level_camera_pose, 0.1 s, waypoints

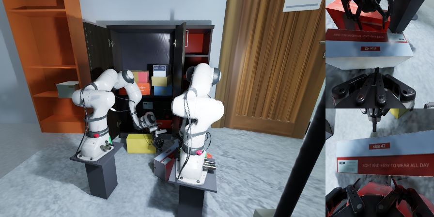R 128 765 1005, -28 96 -3, 62 20 75, 90. L -13 776 1109, 32 78 -54, -71 -19 -68, 1. Camera 921, 0 33 94, 100 -1 0
R532691501472596497562520575090 L497694527532578446429481432001

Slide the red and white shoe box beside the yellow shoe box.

R532698501473596498563519576090 L500696526534578447429484431000
